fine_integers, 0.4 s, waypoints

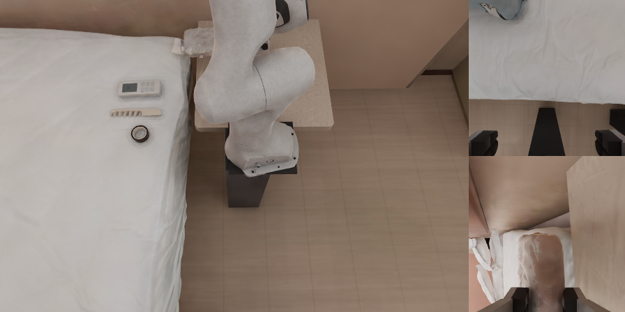R 74 -700 119, 88 -6 -47, -47 7 -88, 25. L 320 331 361, -2 0 -100, 3 -100 0, 78. Camera 47 38 936, -1 -36 -93, -100 1 0
7391,-69966,11881,-14834,16434,-9556,2467,32024,33106,36118,31375,436,-377,7800

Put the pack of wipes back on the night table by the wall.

-6638,-76228,10849,-15205,19330,-8689,1482,32022,33107,36117,31375,436,-378,7800
